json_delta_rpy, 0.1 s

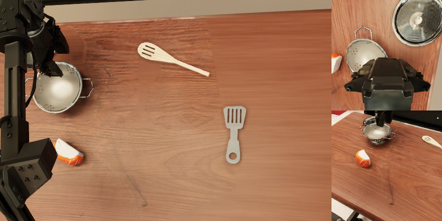R 408 98 51, -24 1 -97, 97 -5 -24, 42. Camera 150 -249 724, 23 20 -95, 3 -98 -20

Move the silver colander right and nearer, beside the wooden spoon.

{"arm": {"position": {"x": 0.5, "y": 0.2, "z": 0.6}, "grip": 0.82}}
